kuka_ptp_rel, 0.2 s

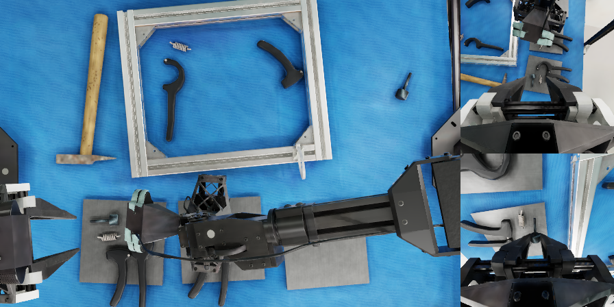R joints 11 37 -14 0 67 16, -88 26 41, 1 -1 -100, 100 -9 1, 17. L joints -42 -39 57 36 46 -70, -96 230 177, 0 -64 -77, -99 -13 11, 41. Camera 1 -3 836, 2 -1 -100, -2 -100 1

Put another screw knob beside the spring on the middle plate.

R: PTP_REL {A1 0.02, A2 0.47, A3 0.23, A4 0.01, A5 -0.22, A6 0.00}
R: GRIP(0.0)
L: PTP_REL {A1 -0.20, A2 -0.01, A3 -0.06, A4 0.05, A5 0.23, A6 -0.15}
L: GRIP(41.3)
